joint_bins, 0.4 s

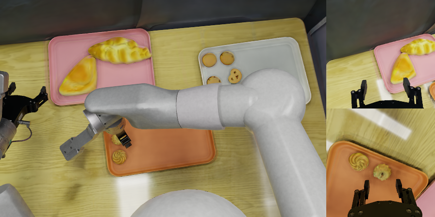R joints 75 -5 -106 -71 15 50 59, 348 109 47, 1 0 -100, 90 44 0, 52. L joints 2 9 -23 -116 22 52 -58, 461 312 183, 78 -24 -58, -28 -96 1, 71. Camera 113 25 1140, 25 -4 -97, -15 -99 0

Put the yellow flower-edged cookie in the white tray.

125 125 128 130 127 130 126 190 128 128 128 128 128 128 128 255
